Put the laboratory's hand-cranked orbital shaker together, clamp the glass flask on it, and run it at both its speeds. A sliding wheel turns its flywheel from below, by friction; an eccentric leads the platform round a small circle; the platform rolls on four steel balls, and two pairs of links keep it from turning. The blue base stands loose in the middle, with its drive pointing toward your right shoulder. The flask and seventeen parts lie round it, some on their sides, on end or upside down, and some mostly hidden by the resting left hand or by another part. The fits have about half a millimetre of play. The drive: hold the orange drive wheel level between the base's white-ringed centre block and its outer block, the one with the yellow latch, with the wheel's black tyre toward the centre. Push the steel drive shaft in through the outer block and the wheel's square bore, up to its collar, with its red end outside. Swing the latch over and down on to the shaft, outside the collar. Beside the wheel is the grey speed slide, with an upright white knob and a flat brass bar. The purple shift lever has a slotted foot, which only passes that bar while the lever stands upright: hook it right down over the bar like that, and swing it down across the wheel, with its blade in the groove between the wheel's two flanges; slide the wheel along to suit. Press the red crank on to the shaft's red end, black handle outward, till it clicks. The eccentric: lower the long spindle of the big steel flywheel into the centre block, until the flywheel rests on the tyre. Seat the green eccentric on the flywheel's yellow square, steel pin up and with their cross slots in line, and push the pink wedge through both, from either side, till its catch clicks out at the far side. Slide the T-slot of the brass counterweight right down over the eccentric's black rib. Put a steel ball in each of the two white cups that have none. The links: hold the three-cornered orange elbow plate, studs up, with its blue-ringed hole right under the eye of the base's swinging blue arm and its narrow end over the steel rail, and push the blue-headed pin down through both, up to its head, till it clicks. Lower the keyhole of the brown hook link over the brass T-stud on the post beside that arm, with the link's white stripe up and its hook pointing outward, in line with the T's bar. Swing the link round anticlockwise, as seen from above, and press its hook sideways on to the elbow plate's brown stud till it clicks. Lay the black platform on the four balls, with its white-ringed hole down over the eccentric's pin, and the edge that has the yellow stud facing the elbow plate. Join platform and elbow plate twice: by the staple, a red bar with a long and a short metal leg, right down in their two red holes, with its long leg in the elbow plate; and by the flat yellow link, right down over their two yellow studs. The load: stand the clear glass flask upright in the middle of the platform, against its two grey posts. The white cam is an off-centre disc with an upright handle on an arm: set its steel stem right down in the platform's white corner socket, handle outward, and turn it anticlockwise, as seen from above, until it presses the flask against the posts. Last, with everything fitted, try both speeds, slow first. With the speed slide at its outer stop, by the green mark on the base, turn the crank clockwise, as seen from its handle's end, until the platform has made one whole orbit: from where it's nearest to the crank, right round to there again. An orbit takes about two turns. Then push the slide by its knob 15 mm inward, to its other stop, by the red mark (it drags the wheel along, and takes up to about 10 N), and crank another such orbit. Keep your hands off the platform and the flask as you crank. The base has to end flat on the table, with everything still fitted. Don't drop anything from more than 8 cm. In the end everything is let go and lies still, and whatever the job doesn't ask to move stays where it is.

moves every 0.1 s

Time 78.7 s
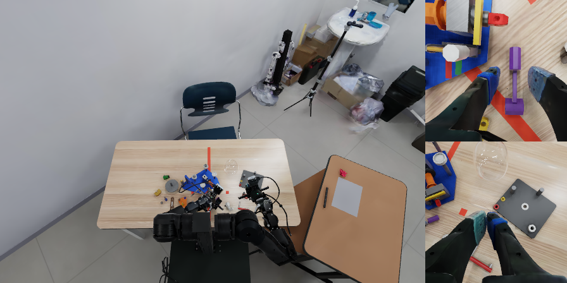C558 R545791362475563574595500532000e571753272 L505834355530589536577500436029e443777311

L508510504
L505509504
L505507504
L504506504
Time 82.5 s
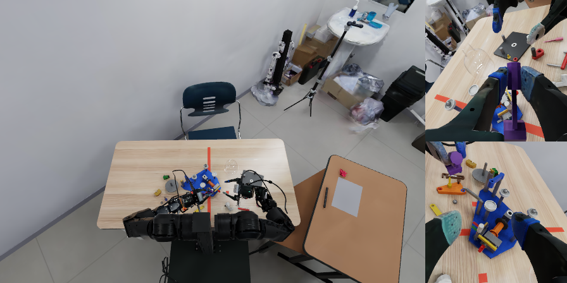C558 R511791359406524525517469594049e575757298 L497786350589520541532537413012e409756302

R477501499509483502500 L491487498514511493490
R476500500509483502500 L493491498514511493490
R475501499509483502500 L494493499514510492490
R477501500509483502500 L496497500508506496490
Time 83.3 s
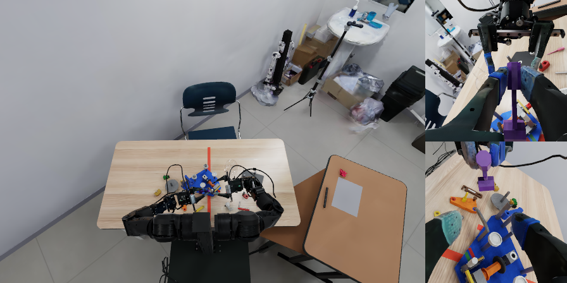C558 R496792358402518493485452586049e568760315 L493784350595505530523551417012e409756304

R487500499502495501500 L501498498
R490501499502497500500
R492501499502497500500
R492501498502497501500e497496510
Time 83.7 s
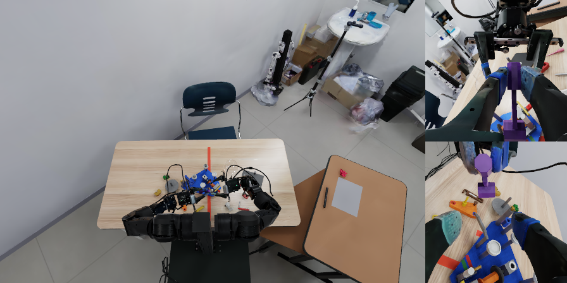C558 R493793357402518489481450585049e565761317 L494783350595504529523551417012e409756304

R491501499502497501500e497496511
R493501500501497500500
R496500501
R498500501
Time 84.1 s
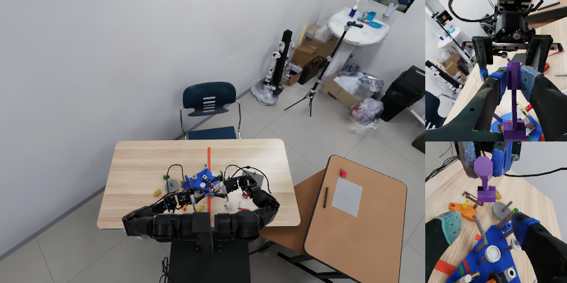C558 R491793357402517487480449584049e565760320 L494783350596504529523551417012e409756304

R499500500
hold
hold
hold
hold
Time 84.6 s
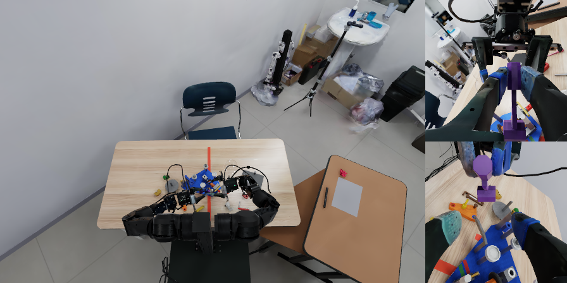C558 R491793357402517487479449584049e565760320 L494783350596504529523551417012e409756304

hold
hold
hold
R491502498499498499489
R484504496498497499489
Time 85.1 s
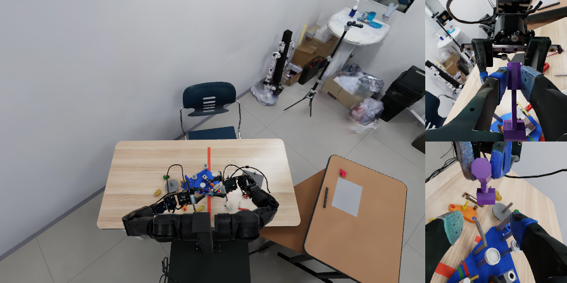C558 R488793356403517485478449583043e564760321 L494783350596504529523551417012e409756304

R482503495497497499492
R487504496498498499500
R490503497
R492503497
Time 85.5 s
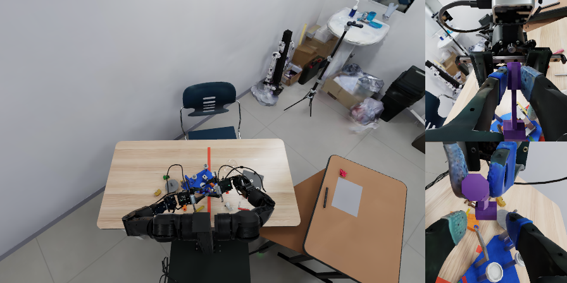C558 R483794355403517482476451584038e560762322 L494783350596504529523551417012e409756304

R493502497e499498504
R493501497e499497505
R494500498499500501500
R495500500
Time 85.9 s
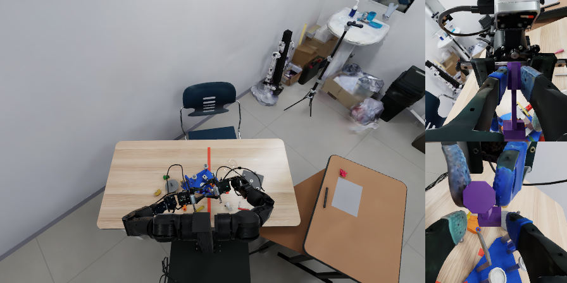C558 R480795353403517481475452584038e560762323 L494783350596504529523551417012e409756304

R494500500
R497501500500500500462
R499500500500500500462
R500501500500500500476
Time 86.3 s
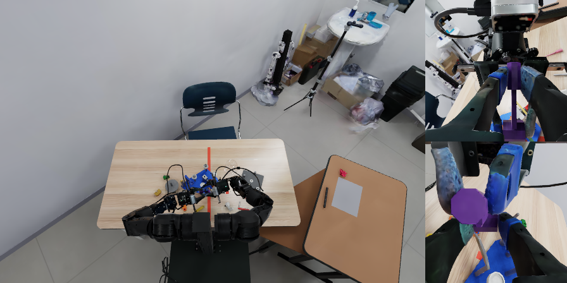C558 R479795354403517482476452584022e559762323 L494783350596504529523551417012e409756304

R500500500500500500479
R500500500500500500479
R500500500500500500479
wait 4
L499502498499500500514
L498503496498500501514
L491501495499500500511
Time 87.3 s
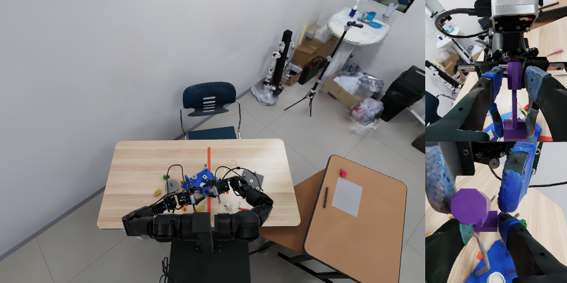C558 R479795353403517481475452584022e559762323 L493783349596504529523551417024e409755303

L486499495499499499500
L488500497
L489501497
L489500497
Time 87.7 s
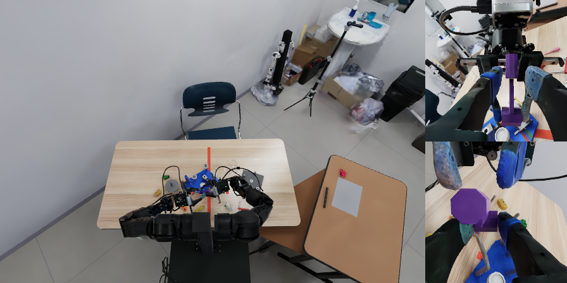C558 R479795353403517481475452584022e559762323 L489783348596504529523550417024e407752302

L489500498501500501500
L490500498
L491500498
L491501498
